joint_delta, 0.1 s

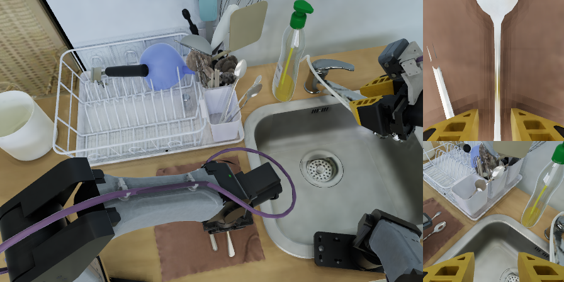R joints -20 53 61 -76 -57 -65, 210 -249 431, 65 57 -51, 66 -75 1, 30. L joints -56 100 56 -44 -7 -72, 115 1 173, 13 0 -99, 2 -100 0, 22. Camera -74 21 882, 48 -2 -88, -14 -99 -5

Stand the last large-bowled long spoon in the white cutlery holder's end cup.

R500500500500500500499 L505492524465498501501
